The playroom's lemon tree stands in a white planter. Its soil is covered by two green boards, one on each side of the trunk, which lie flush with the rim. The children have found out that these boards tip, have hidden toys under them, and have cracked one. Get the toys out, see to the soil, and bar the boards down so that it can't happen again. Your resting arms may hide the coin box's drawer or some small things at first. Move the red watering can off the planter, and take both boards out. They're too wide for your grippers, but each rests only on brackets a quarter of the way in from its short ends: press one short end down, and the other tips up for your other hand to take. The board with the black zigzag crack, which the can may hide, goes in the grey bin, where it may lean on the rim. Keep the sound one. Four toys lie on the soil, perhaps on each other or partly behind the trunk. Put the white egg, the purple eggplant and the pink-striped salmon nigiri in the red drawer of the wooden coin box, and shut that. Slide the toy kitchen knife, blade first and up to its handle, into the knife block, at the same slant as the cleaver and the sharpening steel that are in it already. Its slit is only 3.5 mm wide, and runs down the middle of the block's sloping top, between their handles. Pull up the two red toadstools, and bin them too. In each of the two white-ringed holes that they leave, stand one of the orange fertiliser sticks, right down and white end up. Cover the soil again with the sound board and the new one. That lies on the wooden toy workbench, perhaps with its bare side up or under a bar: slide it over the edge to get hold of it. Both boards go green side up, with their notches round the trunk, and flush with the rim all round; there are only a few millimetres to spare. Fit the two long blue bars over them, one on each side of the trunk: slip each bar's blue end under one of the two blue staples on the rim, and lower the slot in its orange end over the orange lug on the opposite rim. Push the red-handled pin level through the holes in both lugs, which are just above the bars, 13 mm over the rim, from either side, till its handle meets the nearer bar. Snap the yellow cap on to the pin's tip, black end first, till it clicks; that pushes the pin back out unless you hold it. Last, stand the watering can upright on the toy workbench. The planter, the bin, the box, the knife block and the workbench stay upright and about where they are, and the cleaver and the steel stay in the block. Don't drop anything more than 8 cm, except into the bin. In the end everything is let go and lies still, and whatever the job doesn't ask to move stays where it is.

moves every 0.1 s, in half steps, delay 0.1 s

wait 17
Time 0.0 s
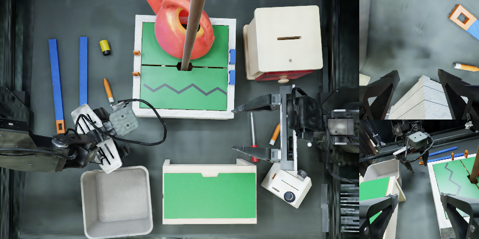C588 R527626247409542499491479403064 L464664248530594518448500585064

R492506506503500490460 L500480513494490500492
R484514513505500478460 L502458525492478501492
R476512519509500471460 L509434539487468500495
R471508525509500468469 L513420543484464497500
R476502522508500475481 L513432534485472495500
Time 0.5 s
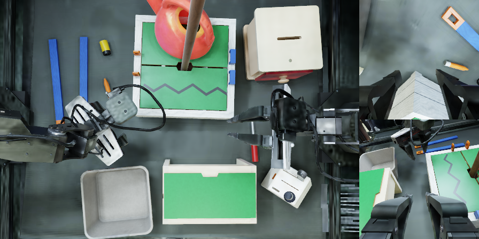C588 R525630248417555500490484402011 L462659252525595517437503578057

R479500524505502475500 L513432534485470495500
R479500527508500472500 L513426534485468495500
R482500524507500477500 L512432532488472495500
R485498527505500475500 L513430534488472495500
R485498527505500473500 L513424537487468497500
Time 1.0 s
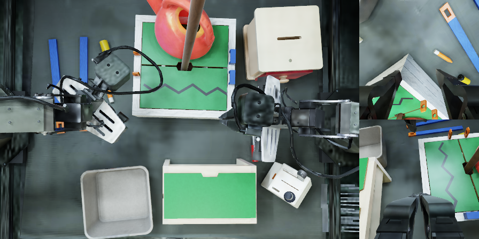C588 R522634252431573502489492401000 L463647260521597512422509561057

R488496526504500477500 L511432536488472495500
R489494528502500476500 L511430536487470497500
R491492529503498471500 L513424537485468495500
R493492526502500476500 L513432534488472495500
R496492526502500476500 L510432538490470497500
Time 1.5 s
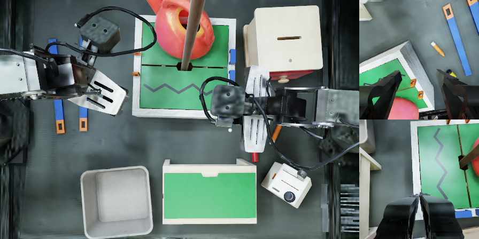C588 R521637256450586504490498401000 L463634268518598507410514542057

R498490530502498473500 L510424540487468497500
R498490527501498477500 L510434535489472498500
R499488528500498476500 L507436538489470498500
R502488531499498473500 L510430538486468498500
R502486525500500476500 L510436535489472498500
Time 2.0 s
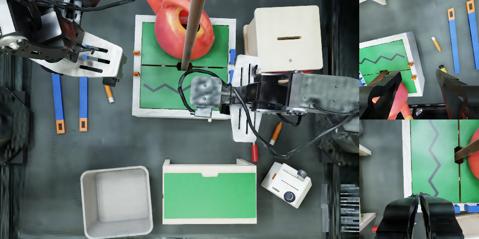C588 R522638261470595503493501400000 L464621275517599501403516520057

R505484528498500475500 L507434538489470498500
R508482528498498472500 L509428539487468497500
R508482528498498477500 L508438536490472497500
R506480526497500479500 L513440540489468498500
R508480525497500479500 L519436543486464498500
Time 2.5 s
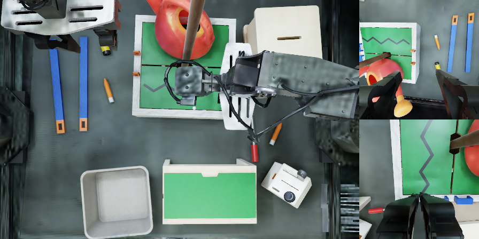C588 R525638266493600501496501400000 L465609283516599496401516496057

R504480520498500487500 L528440550483460498500
R500482513 L534448553483458498500
R496482507 L545464552483458498500
R495482506 L552476547483458498500
R495484506 L562494545483460498500
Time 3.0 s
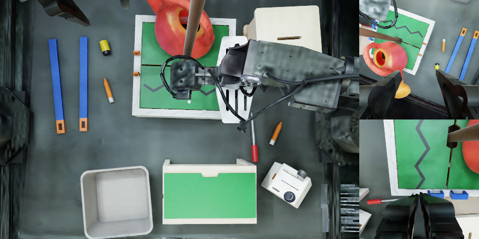C588 R526638268502600500497500400000 L472600294517598487408511463057

R493484508 L566504543484460497500
R495484506 L549502529490472497500
R495484506 L542502525490476497500
R495484506 L541502522491478495500
R495484506 L540502524493478496500
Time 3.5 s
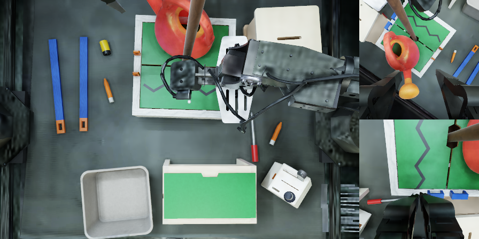C588 R526638268502600500497500400000 L484604301520596481420505440057

R495484506 L534498521494482498500
R495484506 L528496516495484496500
R496484505 L521494513495488496500
R496488502 L518490510498488496500
R499490502 L513488509498490496500
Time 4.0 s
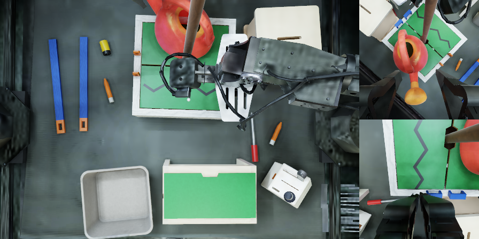C588 R526637269501600500496500400000 L490608305522595478428501431057

R499492502 L512486508498492496500
R499492502 L510486506498494496500
R499492502 L509486505501494496500
R500494500 L509486505501492496500
R498494499 L509486505501494496500
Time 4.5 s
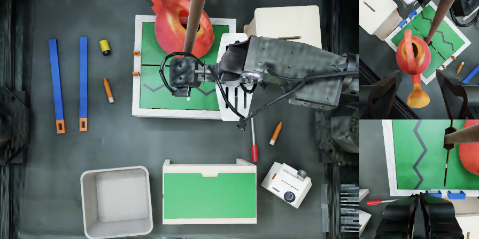C588 R526636269501600500496500400000 L493609307523595477431499427057

R500494500 L506482502
R500494500 L502482501
R500494500 L500480500
R500494500 L500480500
R500494500 L500480500
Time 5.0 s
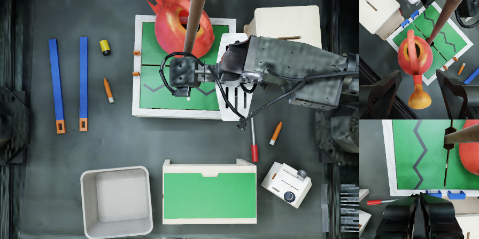C588 R526636269501600500496500400000 L494609307523595477432499427057

R500494500 L498480499
R500494500 L498480499
R500494500 L498480499
L498480499
L498480499
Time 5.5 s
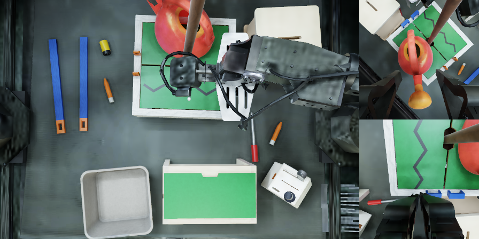C588 R526636269500600500496500400000 L494609307523595477432499427057

L498480499
L498480499
L498480499
L502492494
L507506492
L508510488
L507508485
L506508484
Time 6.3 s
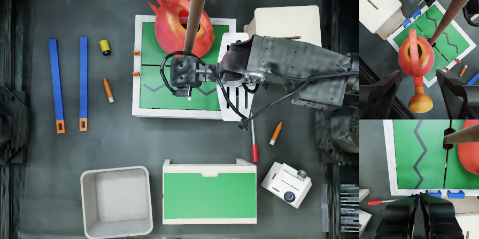C588 R526636269500600500496500400000 L495612307524594477434499425057

L507506480
L506504481
L504502483
L505498485
L505498485
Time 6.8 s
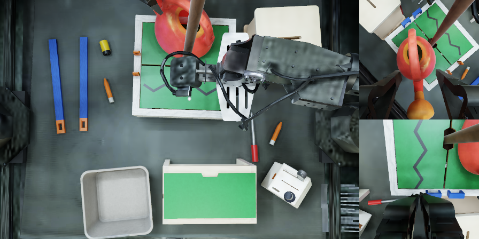C588 R526636269500600500496500400000 L496617306524594477434499425057

L505496485
L505496485
L503496484
L503496484
L503492487
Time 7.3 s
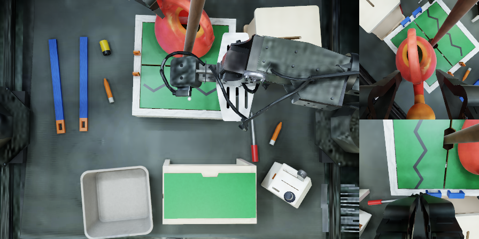C588 R526636269500600500496500400000 L497619306524594477434499425057

L502488489
L501488490
L499486489
L499488489
L501486490
L501484490
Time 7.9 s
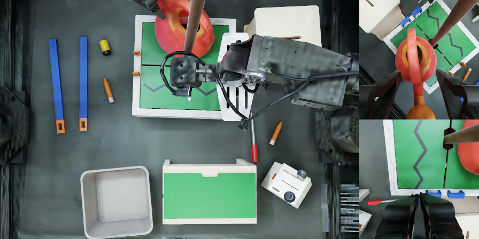C588 R526636269500600500496500400000 L497620306524594477434499425057

L501484490
L501484490
L501484490
L502488489
L501490490
L501490490
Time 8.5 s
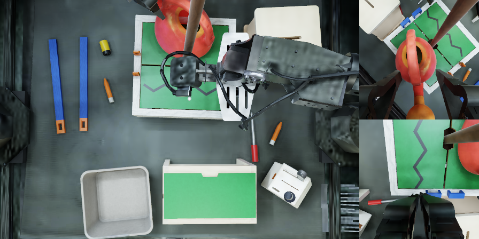C588 R526636269500600500496500400000 L497619305525594478434500425057

L501490493
L501490493
L501490493
L501492493
L501490493
L501492493
L501494493
L501494493
L500496494
L500496494
L500496494
L501494496
L500496494
L500496497
L500496497
L500496497
L500496497
L500496497
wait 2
L501504498
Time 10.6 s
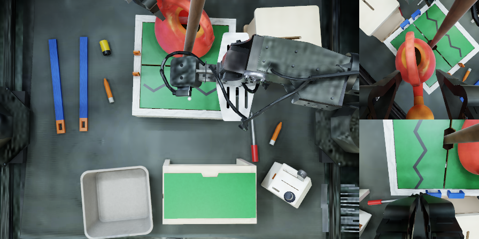C588 R526636269500600500496500400000 L497618304525594478433501426057

L501510498
L501512498
L501510498
L501506498
hold
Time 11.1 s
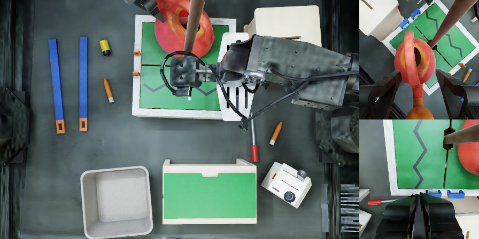C588 R526636269500600500496500400000 L497620304525594478433500426057

L502500501
L502502501
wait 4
L502502501500500500460
L502500501500500500460
L500500500500500500460
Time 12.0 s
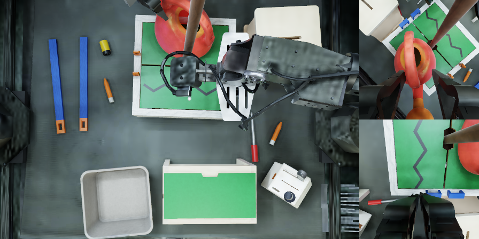C588 R526636269500600500496500400000 L497620304525594478433501426034

L500500500500500500476
L502500501500500500485
L500500500500500500485
L500500500500500500485
L499474502
L499448502
L474436512500494500490
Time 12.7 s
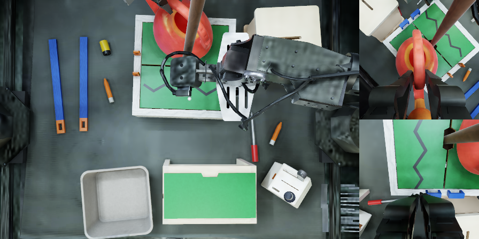C588 R526636269500600500496500400000 L497617304525594479433501426016

L451446521497490500490
L431462531498484499490
L416474539498482499490
L414488542500482500490
L441496529499488502490
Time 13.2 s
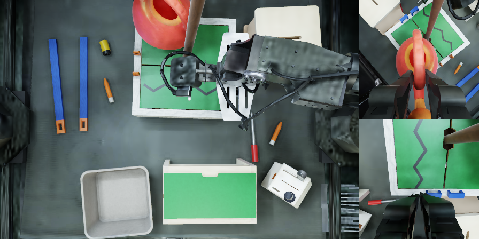C588 R526636269500600500496500400000 L486608308527594480438501422016

L443498527500488500490
L434502528500486500490
L420500535500484500490
L441502529499486502490
L441508529499486502490
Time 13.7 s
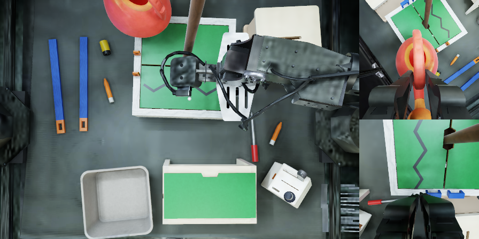C588 R526636269500600500496500400000 L472607313528594483445501417016

L435514526497488500490
L422516533499484502490
L441514529499486502490
L445520527500488500490
L439528525498488499490
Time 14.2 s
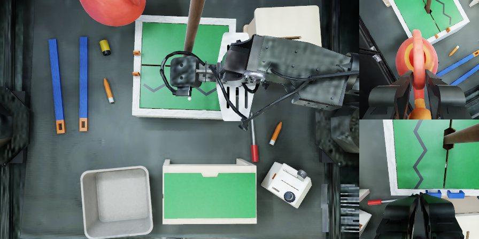C588 R526636269500600500496500400000 L459609318529594485452501412016

L426536531497484500490
L445526527497488500490
L451532524497488500490
L444540523497488500490
L433548526497486500490
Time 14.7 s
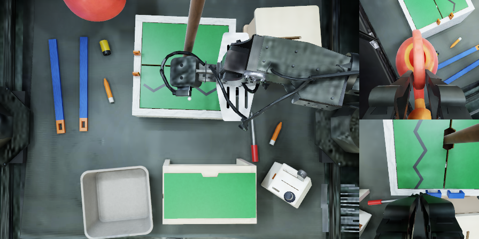C588 R526636269500600500496500400000 L448615322531594487458501409016

L449536522499488502490
L452538522499488502490
L446544523497490500490
L435548526497486500490
L430550530497484500490
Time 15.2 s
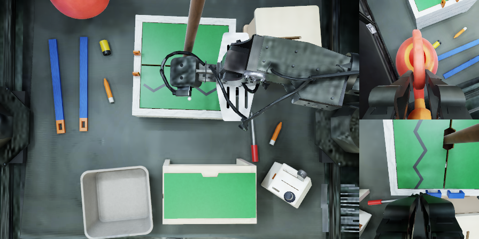C588 R526636269500600500496500400000 L436623326531594490464502407016

L431552528497486500490
L453538518497490500490
L460536516497490500490
L461540514497492500490
L461544514497490500490
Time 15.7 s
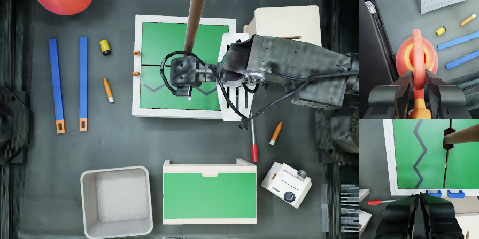C588 R526636269500600500496500400000 L425630331532594493471502404016

L466548513494490500490
L477546509494494500490
L484546507494496500490
L486544504494496500490
L490540502494496500490
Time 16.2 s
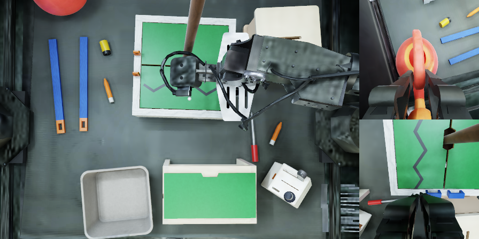C588 R526636269500600500496500400000 L421637333532595494474503404016

L490536502494496500490
L492534501494496500490
L493530502494496500490
L493528502494496500490
L494528500494496500490
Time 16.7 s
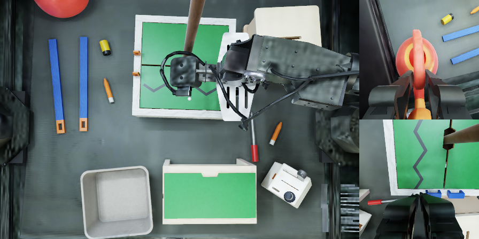C588 R526636269500600500496500400000 L420641333532595495474503403016

L493528499494498500490
L493528499494498500490
L493528499493498499490
L494524500494496500490
L494520500494496500490
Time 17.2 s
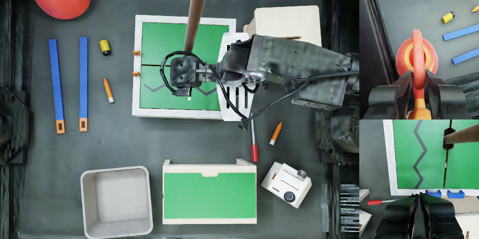C588 R526636269500600500496500400000 L420643333532594494474503404016

L494518500494496500490
L493518499493496502490
L493516499494496500490
L493516499494498500490
L493516499494498500490
L494514500494496500490
L493516499494496500490
L494514500494496500490
L494514500494496500490
L494514500494496500490
L494514500494498500490
L494514500494498500490
R515506492 L494514500494496500515
R531510485 L494514500494496500515
R505528491 L485488503494498500512
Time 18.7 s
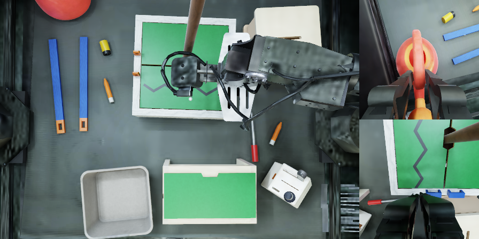C588 R527636268500600500496500400000 L420643333532594494474503403023

R470540501 L476462506
R458552503 L483438498502504494500
R458550503 L495428488508508488500
R472534499 L499448489506506490500
R484532497 L518462479511512484500
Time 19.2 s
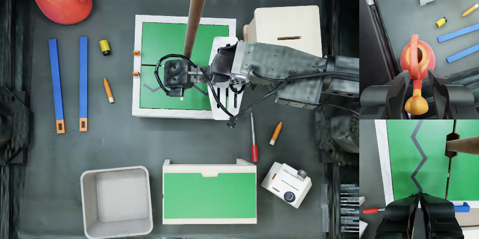C588 R522643269500600500496500400000 L419633331535593494470505405029

R490536497 L533470468517520477500
R494542495 L545480454519524474500
R501544493 L550492448516524475500
R505540491 L554504446516526475500
R507536492 L554512446516526475500
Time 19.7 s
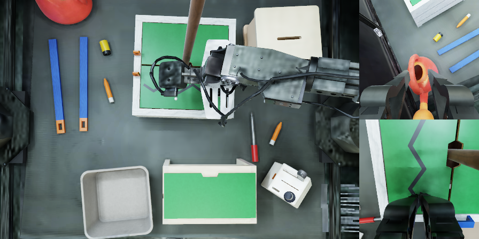C588 R520649270498600500495500400000 L426626322550587501456526414029

R505536491 L554514446518526473500
R504538493 L554514446516524472500
R504542493 L553514448515524473500
R504544493500498494500 L553516448515524473500
R505548491500498494500 L554516446515526473500
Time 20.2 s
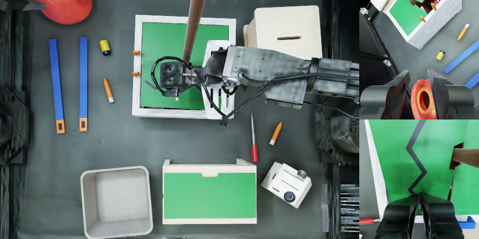C588 R520649270497600501495500400000 L438627310567574502447550432029

R504550493500498494500 L554516446515526473500
R504554493498498493500 L552516445515526473500
R502558491498498493500 L552514445515524473500
R504558493499498492500 L552514445514524475500
R504558493499498492500 L553514448514524475500
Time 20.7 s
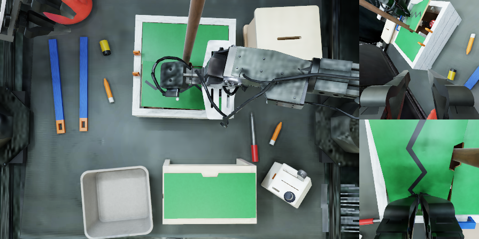C588 R520649270496600501495501400000 L450628298581559498446571455029

R504558493498498493500 L554518446514526475500
R504558493498498493500 L553520448514524475500
R504558493499498492500 L551528446512524476500
R504558493499498492500 L550532448511524478500
R504558493499498492500 L534528466503516487500
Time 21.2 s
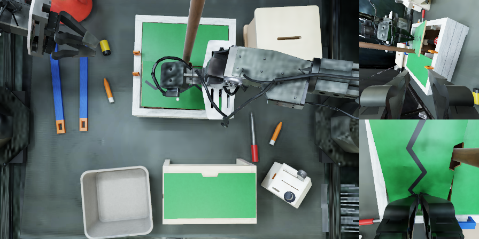C588 R520649270496600501495501400000 L461629286589543488455588481029

R502558491499498492500 L528530471502512489500
R502558491499498492500 L526532472502512489500
R504558493499498492500 L528534471502514489500
R504558493499498492500 L522530474501512490500
R502556491498498493500 L518528479501508493500
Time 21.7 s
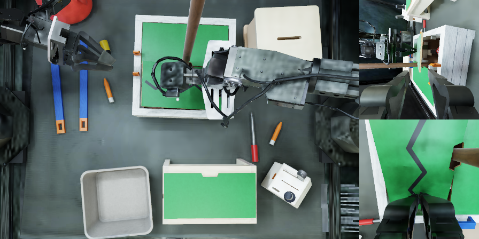C588 R520649270496600501495501400000 L468633280592535480464593494029

R502558491498498493500 L514526483498506496500
R504558493499498492500 L510526485497506497500
R504558493499498492500 L508524488497504497500
R502558491498498493500 L506522490
R502558491498498493500 L508522488496504499500
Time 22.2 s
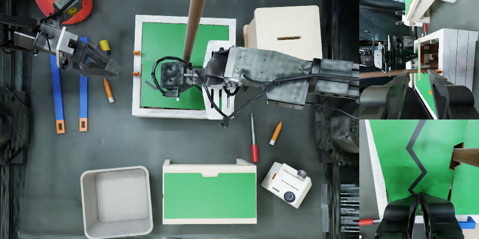C588 R520649270496600501495501400000 L471635277592531477468595500029

R504558493499498492500 L506522490497504500500
R504558493499498492500 L506520490498504499500
R504558493499498492500 L505518494
R502558491498498490500 L501516496
R502558491498498490500 L500514500493500502500
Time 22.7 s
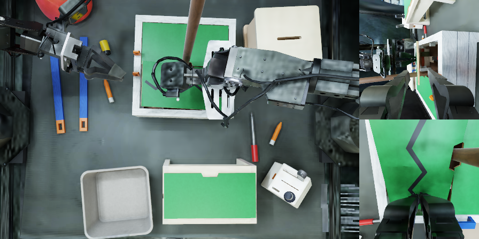C588 R520649270496600501495501400000 L472637275592529475470595502029

R504558493498498490500 L498516499493500502500
R504558493499498492500 L498516499495500503500
R504558493499498492500 L500514500
R502558491498498490500 L500514500
R502558491498498490500 L500514500
R504558493498498490500 L500514500
R504558493499498492500 L500514500
R504558493499498492500 L500514500
R502556491498498490500 L500514500
R502558491498498490500 L500514500
R504558493498498490500 L500512500
R500500500500500500500 L500500500500500500500
hold
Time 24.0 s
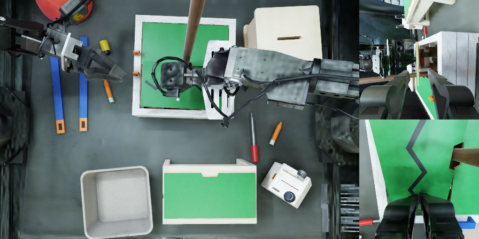C588 R520649270496600501496501400000 L472637275592529475470595502029

R501508498
R500508497 L500508500
R500508497 L500508500
R500508497 L500508500
R500506497 L500506500
R500508497 L500502500500500500500
R501508498
R500508497
R500508497
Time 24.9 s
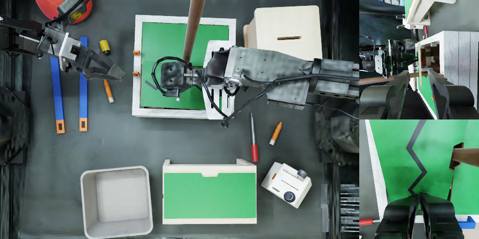C588 R520649270496600501496501400000 L472636275593529475471596504029

R500508497
R500508497
R501508498
R501506498
R501508498
R500508497
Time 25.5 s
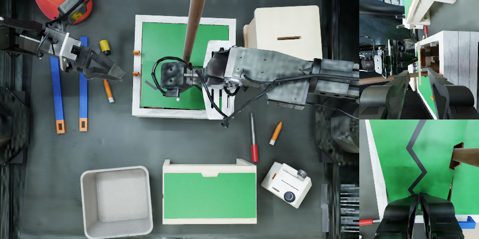C588 R520649270496600501496501400000 L472636275593529475471596504029

R500508497
R500506497
R500508497
R501506498
R501506498
R501506498
R501504498
R502502501
R500500503500500500500
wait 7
R503502497 L505498497499500502512
R507506495 L512498492499500502512
R511510491 L516498493497500500507
R513512490 L517496496
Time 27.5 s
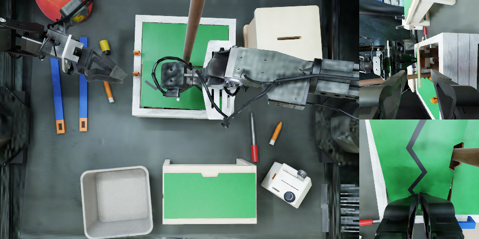C588 R520649270495600501496501400000 L473637274592529475470595503040

R515514489 L517494499497498500500
R517516486 L517494502
R519518484 L517494502
R521520484 L516494503498500499500
R521522484498500493500 L514494502
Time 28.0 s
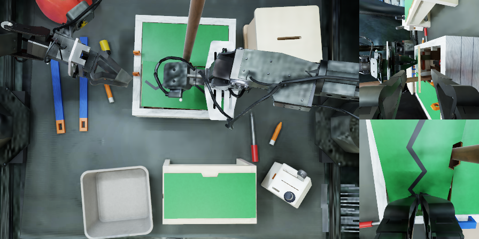C588 R520649270492600502495502400000 L475637272592530474469595501040

R523526485498500493500 L514494502
R521528484498498493500 L513494503
R524530484498498490500 L509492505
R524528484496498489500 L506494505
R524528484496498489500 L506492505
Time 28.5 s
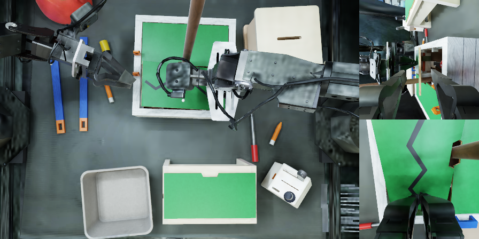C588 R520649270490599503494502400000 L477637272592530474469595500040

R523528485496498489500 L506492505
R523528485496498489500 L505492507
R523528485496498489500 L505492507
R523528485496498489500 L506492505
R523528485496498489500 L505492507
R524528484496498489500 L505492507
R524528484496498489500 L505494504
R523528485496498489500 L505494507
R523528485498498487500 L505494504
R523528485498498487500 L506492505
R523528485496498489500 L505492504
R523528485496498489500 L505494507
R523528485496498489500 L520494504
R524528484496498489500 L534492503
R524528484496498489500 L538494498
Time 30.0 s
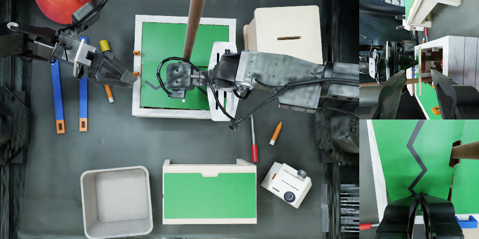C588 R520649270490599503495502400000 L478637272592530474469595500040

R523528483495498488500 L534498497
R523526485498500487500 L527498499
R523528485496500489500 L524500500
R523528485496498489500 L521500500
R523526485496498489500 L520498501
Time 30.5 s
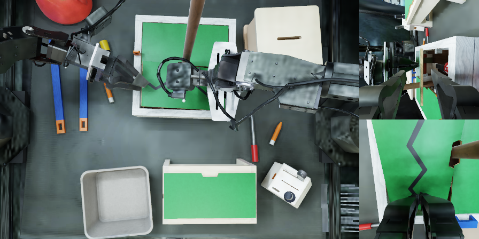C588 R520649270489599503494503400000 L483639271592530474469595500040

R523528485495498488500 L517496502
R523528485496498486500 L516494500
R521528484496498489500 L514496502
R521528484496498489500 L514496502
R521528484496498489500 L514496502
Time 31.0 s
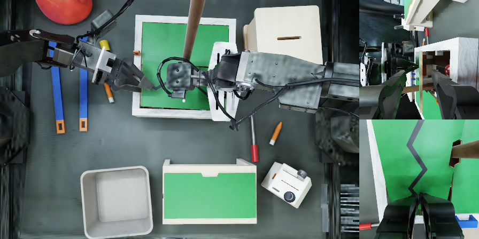C588 R520649270490599503494503400000 L486640270592530474469595499040

R523528485496498489500 L514498499
R523528485496498489500 L511496502
R523528485496498489500 L507494504
R523526485496498489500 L507492504
R523526485496498489500 L506490505
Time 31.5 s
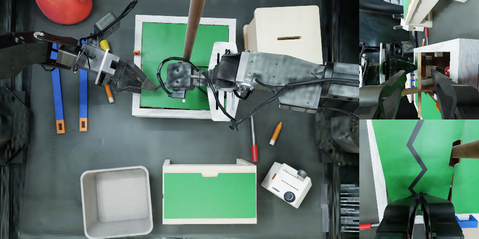C588 R520649270490599503494503400000 L487641269592530474469595499040

R523528485496498489500 L506492505
R521528484496498489500 L506490505
R521526484496498489500 L506492505
R523528485496498489500 L506490505
R523528485496498489500 L505492504
R521526484496498489500 L506492505
R521526484496498489500 L506492505
R523528485496498489500 L506490505
R521528484496498489500 L506490505
R521526484496498489500 L506486505501500498460
R523528485496498489500 L506480505501500498460
R521526484496498489500 L505482504501500498474
R521526484496498489500 L505480504503498497494
R521528484496498489500 L505482504
